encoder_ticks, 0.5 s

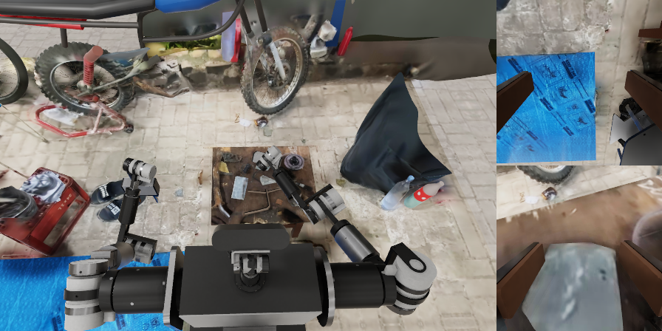R joints 159 -111 -116 -12 -21 53 61, 776 -145 31, 68 -23 -70, -32 -95 0, 57. L joints -114 -87 106 -107 -12 130 -20, 481 459 97, -3 0 -100, -1 -100 0, 74. Camera -172 16 1388, 55 -2 -84, -2 -100 1
3862,784,724,1911,1805,2655,2739,57,752,1055,3252,833,1914,3529,1819,74

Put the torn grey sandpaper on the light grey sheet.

3844,798,734,1847,1810,2689,2704,52,752,1055,3252,833,1914,3529,1819,74
